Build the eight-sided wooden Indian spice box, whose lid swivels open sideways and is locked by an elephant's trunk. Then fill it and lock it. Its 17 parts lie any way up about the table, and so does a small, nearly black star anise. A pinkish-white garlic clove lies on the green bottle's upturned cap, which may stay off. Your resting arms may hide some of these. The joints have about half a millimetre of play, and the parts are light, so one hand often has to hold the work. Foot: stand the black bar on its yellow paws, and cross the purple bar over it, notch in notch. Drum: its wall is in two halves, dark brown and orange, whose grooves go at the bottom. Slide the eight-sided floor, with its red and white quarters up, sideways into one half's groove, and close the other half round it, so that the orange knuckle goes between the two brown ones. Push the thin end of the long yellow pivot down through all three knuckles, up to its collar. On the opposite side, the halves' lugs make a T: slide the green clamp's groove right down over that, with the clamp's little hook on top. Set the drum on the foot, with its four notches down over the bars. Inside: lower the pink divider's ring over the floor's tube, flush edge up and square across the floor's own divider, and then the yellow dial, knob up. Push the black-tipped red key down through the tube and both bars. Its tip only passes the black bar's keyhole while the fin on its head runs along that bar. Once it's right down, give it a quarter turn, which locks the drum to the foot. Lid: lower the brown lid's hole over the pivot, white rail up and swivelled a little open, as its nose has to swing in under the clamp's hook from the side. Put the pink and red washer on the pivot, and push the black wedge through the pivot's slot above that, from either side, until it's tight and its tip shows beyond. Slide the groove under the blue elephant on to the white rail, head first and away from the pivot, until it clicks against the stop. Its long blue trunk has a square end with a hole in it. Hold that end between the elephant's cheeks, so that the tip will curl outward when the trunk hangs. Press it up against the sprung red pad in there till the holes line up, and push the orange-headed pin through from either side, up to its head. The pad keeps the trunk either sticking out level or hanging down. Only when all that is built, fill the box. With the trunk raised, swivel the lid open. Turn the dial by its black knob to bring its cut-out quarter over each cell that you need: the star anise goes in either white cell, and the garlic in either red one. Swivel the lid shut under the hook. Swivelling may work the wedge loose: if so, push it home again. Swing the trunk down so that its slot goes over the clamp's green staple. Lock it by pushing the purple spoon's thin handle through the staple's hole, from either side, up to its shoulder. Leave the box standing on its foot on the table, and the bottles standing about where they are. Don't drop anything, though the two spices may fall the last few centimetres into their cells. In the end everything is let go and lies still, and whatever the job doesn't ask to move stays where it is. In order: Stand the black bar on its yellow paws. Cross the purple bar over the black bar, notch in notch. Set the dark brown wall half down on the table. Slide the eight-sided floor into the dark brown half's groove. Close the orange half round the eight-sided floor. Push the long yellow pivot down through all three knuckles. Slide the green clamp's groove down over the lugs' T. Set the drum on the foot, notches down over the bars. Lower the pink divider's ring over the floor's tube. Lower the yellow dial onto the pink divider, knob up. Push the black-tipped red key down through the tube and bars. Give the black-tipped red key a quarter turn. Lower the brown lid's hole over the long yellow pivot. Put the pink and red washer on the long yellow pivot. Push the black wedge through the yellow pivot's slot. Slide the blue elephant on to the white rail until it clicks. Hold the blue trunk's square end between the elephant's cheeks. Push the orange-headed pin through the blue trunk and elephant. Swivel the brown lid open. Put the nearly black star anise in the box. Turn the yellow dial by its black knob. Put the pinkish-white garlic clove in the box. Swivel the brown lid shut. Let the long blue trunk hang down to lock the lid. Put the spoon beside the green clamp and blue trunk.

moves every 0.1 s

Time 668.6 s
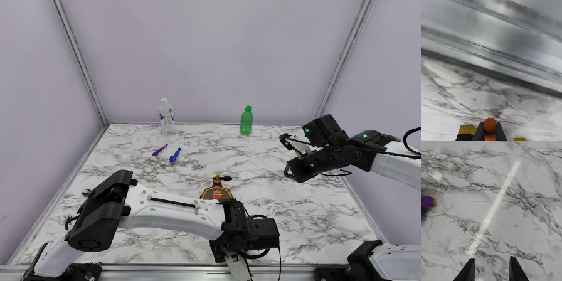C540 R564624361474584547588500548028 L516660317505595530407515467011

L517473513504478477490
L515476514503477476490
L514478515502477476490
L515477516502476475490
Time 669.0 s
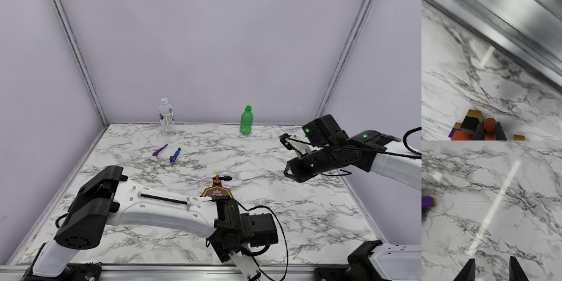C540 R564624361474584547588500548028 L519656319514593535419531451011

L516475517502476474490
L516474518501475474490
L514473519501475473490
L514472520500476473490
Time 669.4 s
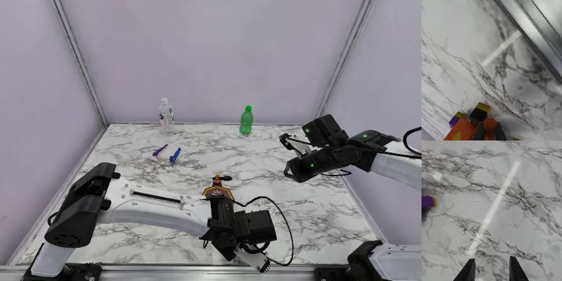C540 R564624361474584547588500548028 L522653321523589540437545437011

L512471521500476473490
L513470521499476472490
L513469521499476471490
L512469521499476471490
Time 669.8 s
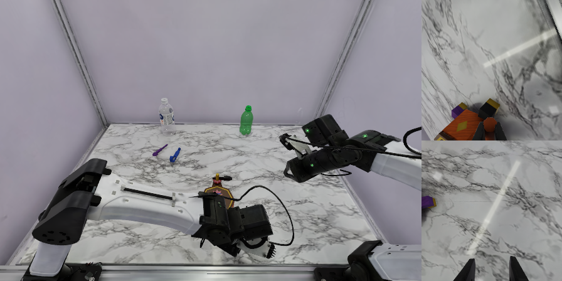C540 R564624361474584547588500548028 L523649324531584545460555426011

L511468521498476471490
L511467521498477471490
L509466521497477470490
L508466521497477470490
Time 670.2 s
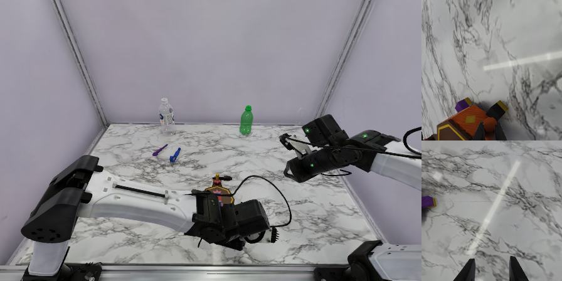C540 R564624361474584547588500548028 L525644327538578550486558420011

L508465520497478469490
L508465520497478469490
L506465520496478468490
L505464521496478468490
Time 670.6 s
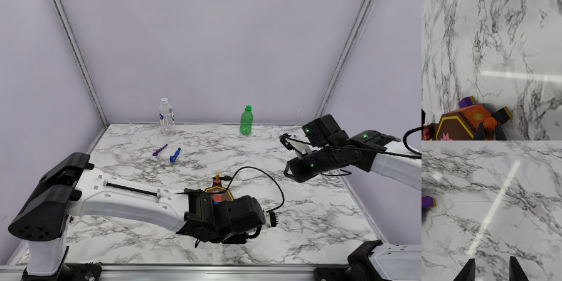C540 R564624361474584547588500548028 L525640329544571555513555418011

L504463521496479468490
L504462521496479467490
L503463520495480467490
L502463520495480467490
